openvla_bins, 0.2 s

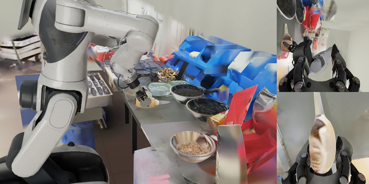R 46 54 1302, 54 77 35, 7 37 -93, 58. L 36 -249 1454, 70 29 -66, 11 -95 -30, 44. Camera 566, 0 -93 -37

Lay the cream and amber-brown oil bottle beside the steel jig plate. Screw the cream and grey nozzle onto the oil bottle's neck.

128 128 128 128 128 128 200 128 128 128 128 128 128 96
